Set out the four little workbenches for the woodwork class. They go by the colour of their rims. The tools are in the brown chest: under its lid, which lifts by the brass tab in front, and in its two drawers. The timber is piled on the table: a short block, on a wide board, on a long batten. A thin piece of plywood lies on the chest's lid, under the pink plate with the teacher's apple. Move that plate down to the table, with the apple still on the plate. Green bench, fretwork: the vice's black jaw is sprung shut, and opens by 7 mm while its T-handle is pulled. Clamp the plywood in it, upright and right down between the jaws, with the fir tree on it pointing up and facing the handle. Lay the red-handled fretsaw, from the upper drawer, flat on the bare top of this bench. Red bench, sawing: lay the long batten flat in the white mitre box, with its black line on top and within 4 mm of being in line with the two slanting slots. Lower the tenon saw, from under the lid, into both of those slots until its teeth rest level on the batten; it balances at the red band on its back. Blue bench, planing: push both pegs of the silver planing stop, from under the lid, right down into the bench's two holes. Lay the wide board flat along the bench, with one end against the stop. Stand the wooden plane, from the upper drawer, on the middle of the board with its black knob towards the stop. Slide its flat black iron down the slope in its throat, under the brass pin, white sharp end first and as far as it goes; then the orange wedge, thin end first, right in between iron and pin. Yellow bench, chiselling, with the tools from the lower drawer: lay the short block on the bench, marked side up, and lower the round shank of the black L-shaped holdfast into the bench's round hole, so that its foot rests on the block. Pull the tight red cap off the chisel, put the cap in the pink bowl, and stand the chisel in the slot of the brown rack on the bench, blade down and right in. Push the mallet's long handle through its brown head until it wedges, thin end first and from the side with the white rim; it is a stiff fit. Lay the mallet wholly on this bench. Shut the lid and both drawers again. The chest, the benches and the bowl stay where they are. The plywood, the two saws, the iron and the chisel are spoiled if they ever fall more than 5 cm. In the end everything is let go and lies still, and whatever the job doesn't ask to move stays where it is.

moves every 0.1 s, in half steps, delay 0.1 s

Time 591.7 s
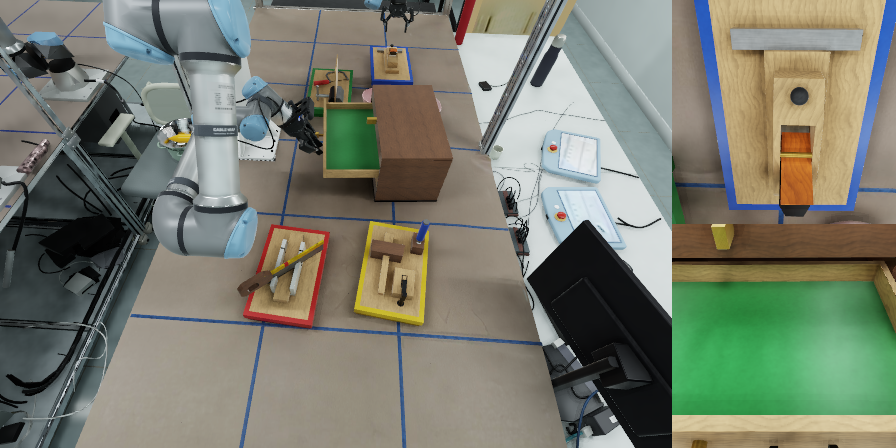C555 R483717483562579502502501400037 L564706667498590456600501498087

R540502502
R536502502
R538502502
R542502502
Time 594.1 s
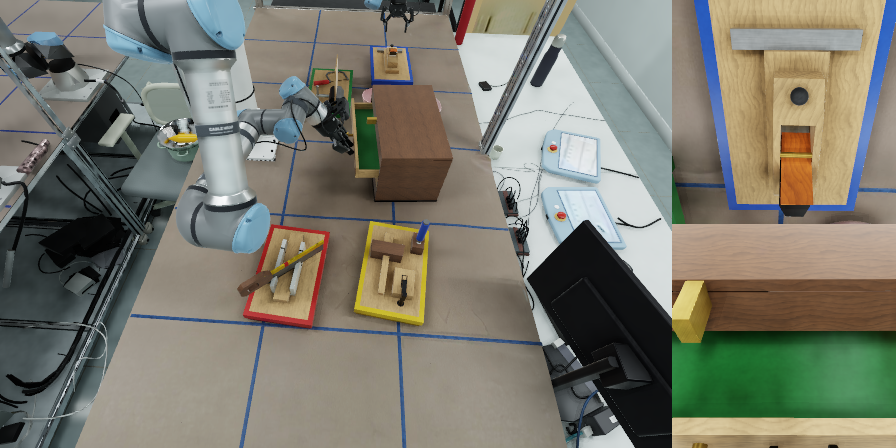C555 R511717484562579502502501400037 L564706667498590456600501498087

R542502502
R538502502
R538502502
R538502502
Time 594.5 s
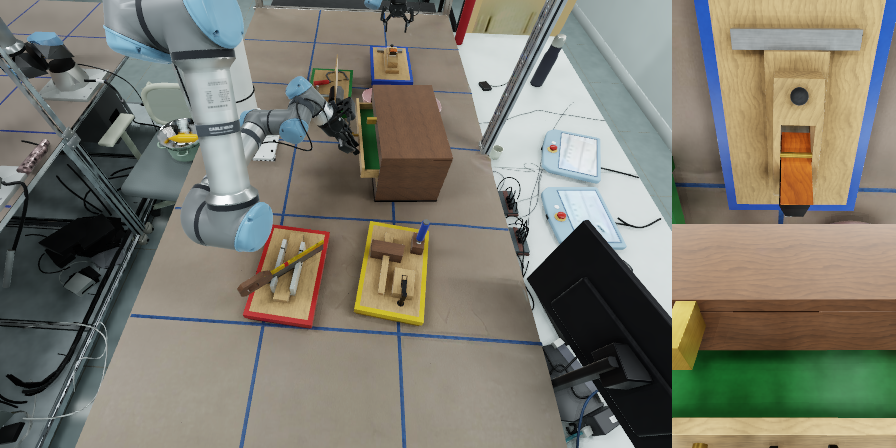C555 R516717484562579502502501400037 L564706667498590456600501498087

R538502502
R536502502
R534502502
R532502500
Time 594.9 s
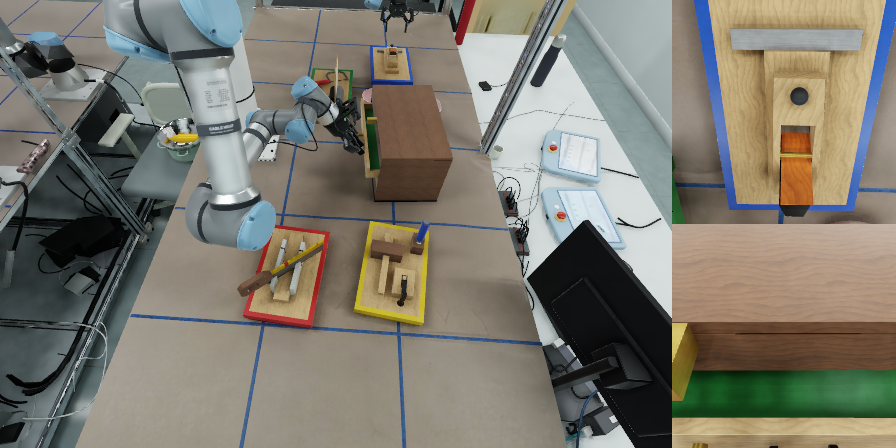C555 R520717484562579502502501400037 L564706667498590456600501498087

R530502500
R524502501
R522502501
R520502501
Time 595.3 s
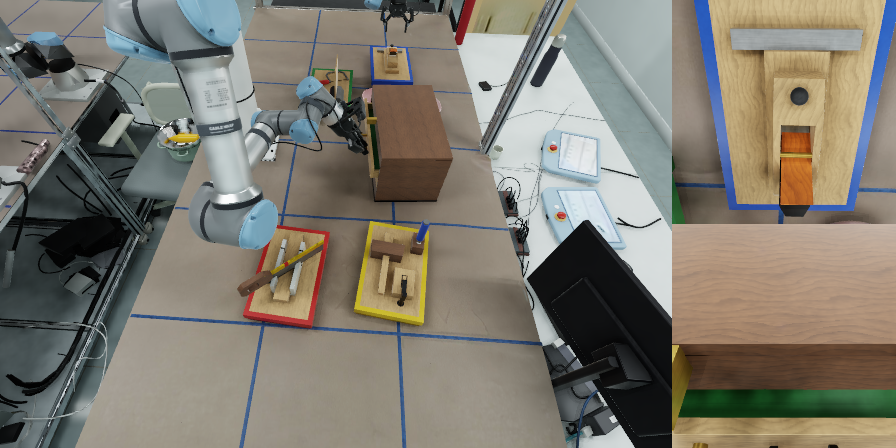C555 R524717485562579502502501400037 L564706667498590456600501498087

R518502501
R518502501
R516502501
R516502501
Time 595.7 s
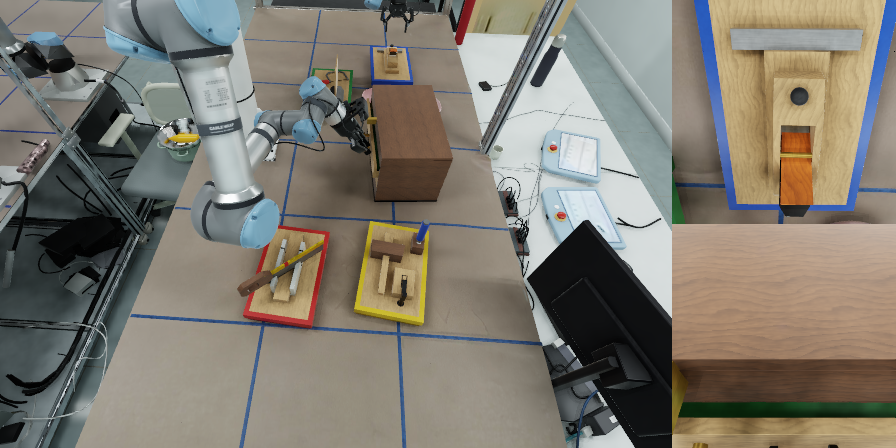C555 R526717485562579502502501400037 L564706667498590456600501498087

R514502501
R512502501
R512502501
R510502501
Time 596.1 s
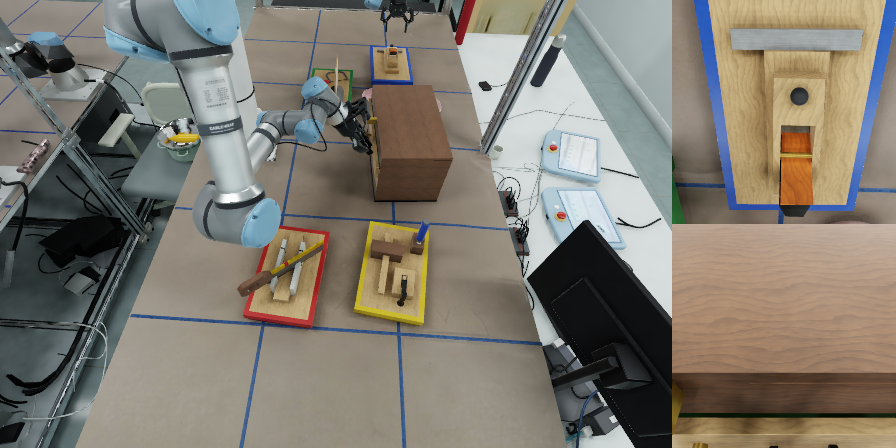C555 R527717485562579502502501400037 L564706667498590456600501498087

R510502501
R510502501
R510502499
R510502499
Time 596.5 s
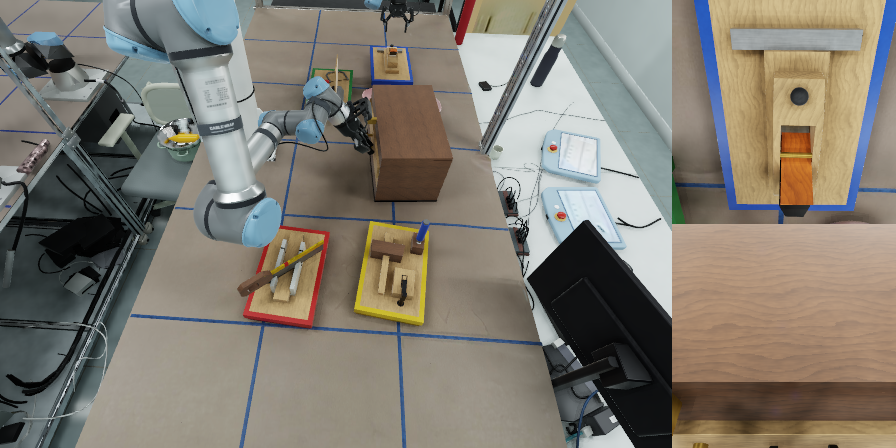C555 R529717485562579502502501400037 L564706667498590456600501498087

R510502499
R510502499
R510502501
R510502501
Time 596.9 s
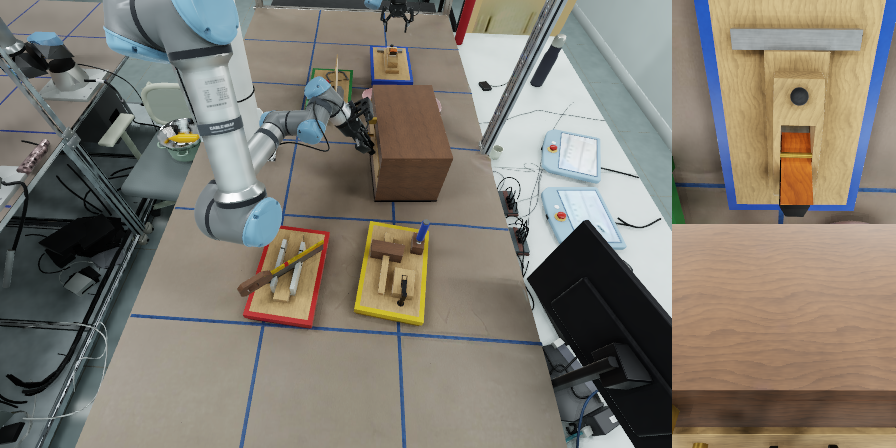C555 R530717485562579502502501400037 L564706667498590456600501498087

R508502502
R506500502
R504500500
hold
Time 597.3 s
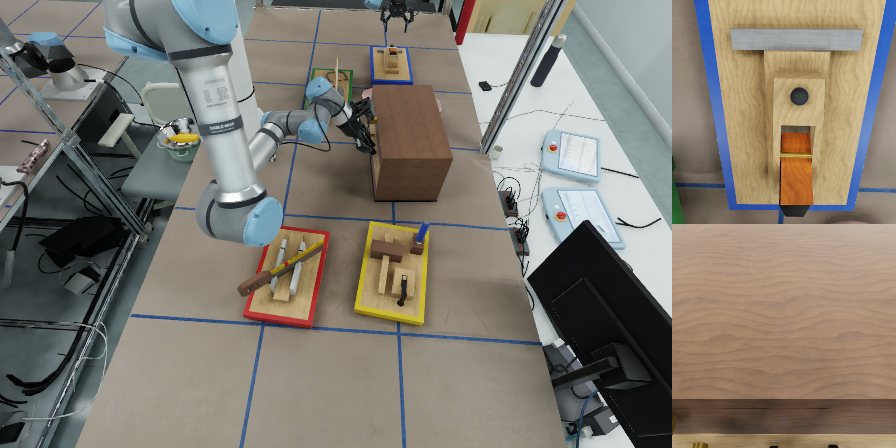C555 R530717485561579502503501400037 L564706667498590456600501498087

hold
R492496500
R482490499
R474484499
R464482500
R462484500
R460482500500500500519
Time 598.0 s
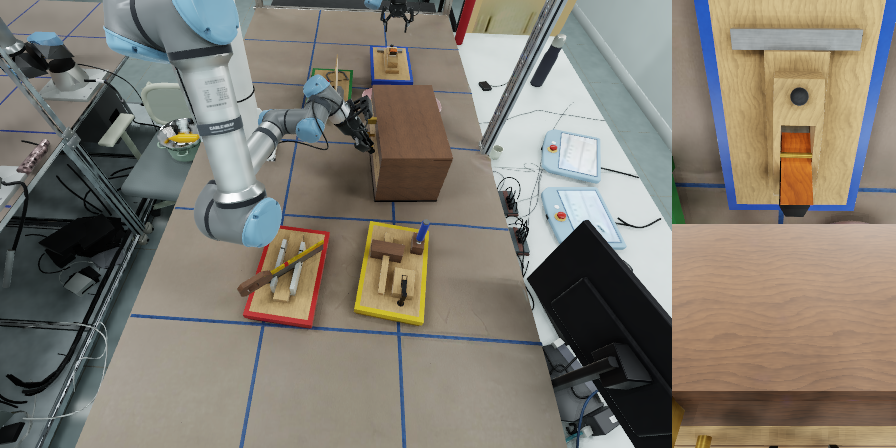C555 R528715485562579502502500400037 L564706667498590456600501498087

R458480500500500500519
R462482500500500500519
R462480500500500500537
R460478500500500500524
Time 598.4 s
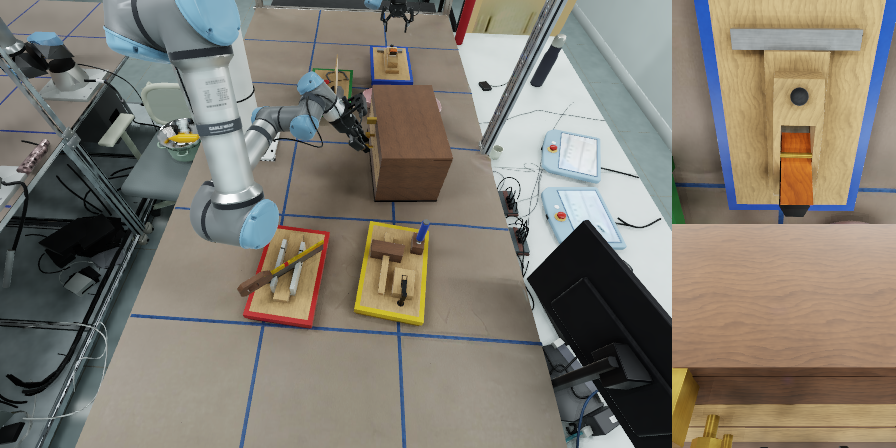C555 R524713485562579502502501400053 L564706667498590456600501498087

R464480500500500502518
R462480500500500502532
R462480500500500502519
R470484500500500500514
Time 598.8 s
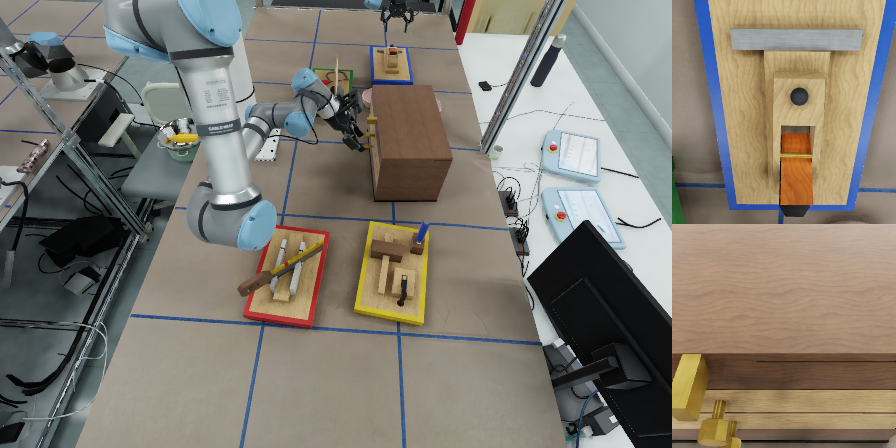C555 R520710484562579502502501400074 L564706667498590456600501498087

R478490501500500500514
R486494501
R492498500
R494500500
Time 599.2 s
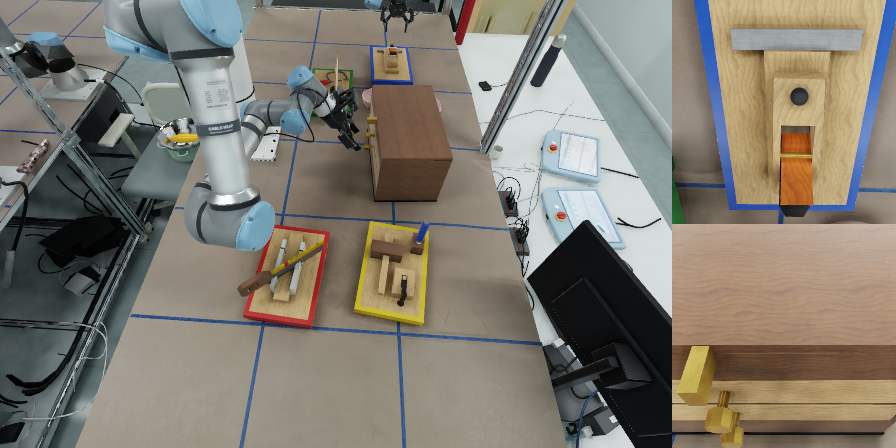C555 R517708484562579502502501400088 L564706667498590456600501498087

R496502500
R496502500
hold
hold
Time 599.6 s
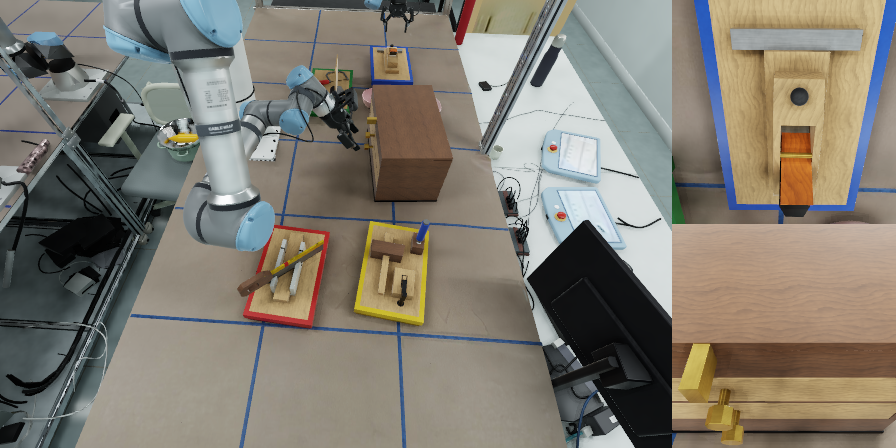C555 R517708484561579502502501400088 L564706667498590456600501498087

hold
hold
hold
hold
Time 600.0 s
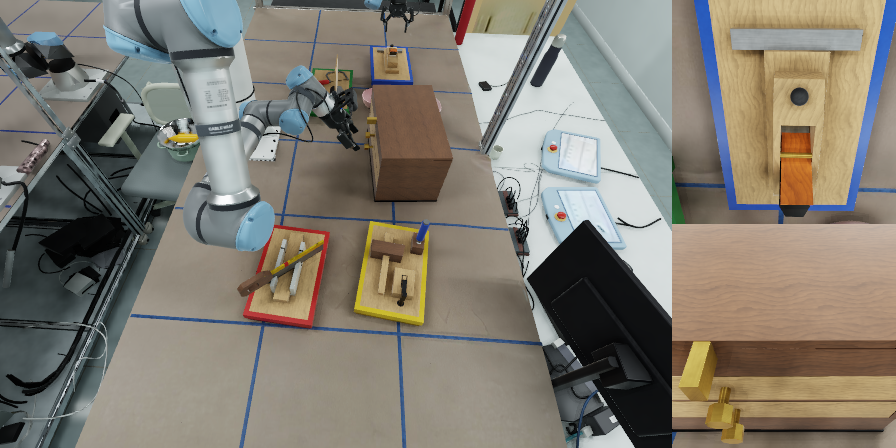C555 R516709484561579502502501400088 L564706667498590456600501498087

hold
hold
hold
hold
